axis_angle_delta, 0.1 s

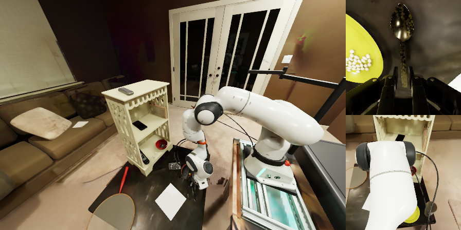R 373 64 43, 34 -17 -93, 2 99 -17, 22. Camera 255 553 967, 40 -76 -51, -90 -44 -4

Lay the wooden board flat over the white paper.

position: 2.2 -2.0 7.3; rotation: -0.77 -0.57 0.28 5.1; gripper: 4.4
